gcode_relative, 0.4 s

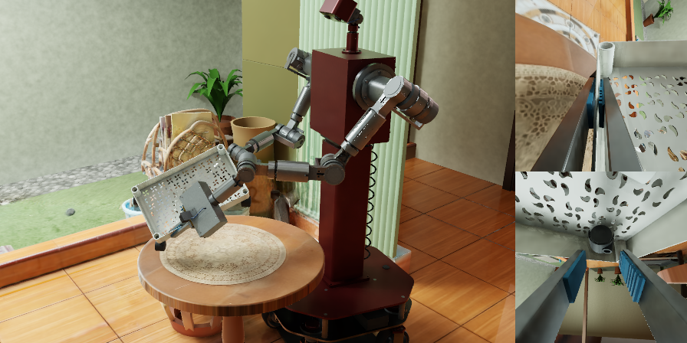R 545 -256 -24, 70 14 -70, -17 98 3, 39. L 669 174 101, 64 -36 -68, 24 -74 63, 4. Camera 950 1678 847, -32 -88 -34, -94 34 0

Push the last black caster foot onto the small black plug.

T1 G91 G1 X0.8 Y0.9 Z-2.6 A0.1 B0.2 C-0.1 S37.7
T2 G91 G1 X0.0 Y0.0 Z0.0 A0.0 B0.0 C0.0 S0.0
